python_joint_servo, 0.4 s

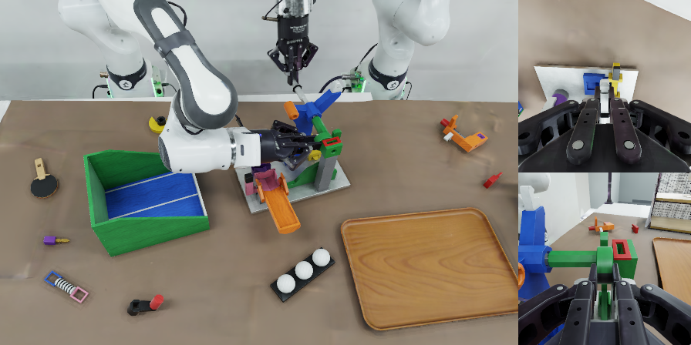R joints 9 22 24 -112 82 117 -130, 438 111 176, -29 92 -26, 95 30 0, 18. L joints -68 -29 -4 -148 19 123 85, 226 79 177, 32 6 -95, -32 95 -5, 11. Camera 1030 -45 896, -58 3 -82, 2 100 2
right.servo_j([0.156, 0.377, 0.415, -1.959, 1.439, 2.049, -2.265])
right.gripper.move(0.018)
left.servo_j([-1.194, -0.510, -0.077, -2.578, 0.333, 2.144, 1.483])
left.gripper.move(0.011)

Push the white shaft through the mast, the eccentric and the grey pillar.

right.servo_j([0.156, 0.375, 0.415, -1.962, 1.440, 2.048, -2.268])
right.gripper.move(0.000)
left.servo_j([-1.188, -0.452, -0.073, -2.507, 0.341, 2.059, 1.523])
left.gripper.move(0.000)
